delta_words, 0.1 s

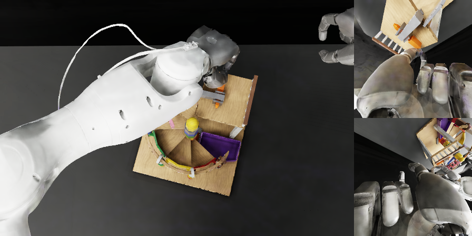R 308 779 317, -26 97 2, -8 0 -100, 23, tips -48 -78 195, -44 -108 195, -26 -77 96, -8 -80 90, 10 -86 79. L 111 826 274, 25 96 -7, 25 1 97, 0, tips -40 92 185, -40 97 186, -25 79 99, -6 81 93, 14 87 84. Camera 1030, 0 98 20, 100 0 0

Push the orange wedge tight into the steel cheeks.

R right 0 open 2t500500500i500500500r500500500l500500500 L down 3 near 1 tipaway 0t500500500i500500500m500500500
